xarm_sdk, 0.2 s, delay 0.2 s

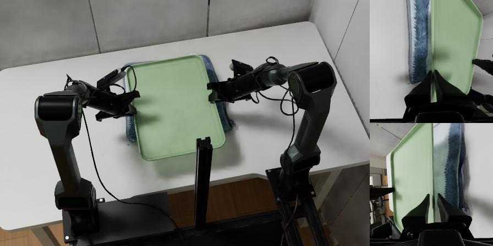R 304 -140 104, 32 55 -77, -1 -81 -58, 17. L 307 127 99, 16 -58 -80, 1 -81 59, 5. Camera -571 127 1398, 52 -10 -85, -19 -98 0
right.set_servo_cartesian([304.3, -139.7, 104.4, -143.0, -14.6, -11.4])
right.set_gripper_position(148)
left.set_servo_cartesian([307.1, 127.0, 99.5, 143.8, -7.1, 5.9])
left.set_gripper_position(47)

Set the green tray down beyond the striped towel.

right.set_servo_cartesian([303.8, -136.3, 103.9, -142.9, -14.7, -10.9])
right.set_gripper_position(100)
left.set_servo_cartesian([307.1, 127.0, 99.4, 143.7, -7.1, 6.0])
left.set_gripper_position(0)
